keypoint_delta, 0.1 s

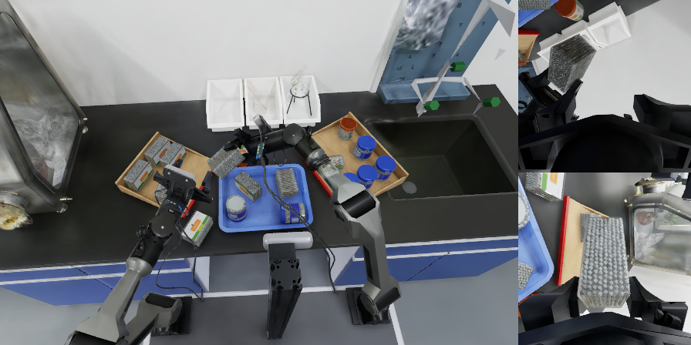R -88 784 593, -84 52 13, -52 -85 9, 46. L -193 729 491, 22 22 95, -91 -30 28, 73. Camera 1032, -1 83 55, 100 1 0

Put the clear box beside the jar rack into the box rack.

R500500500491486501508514498 L521529495487471499464509516
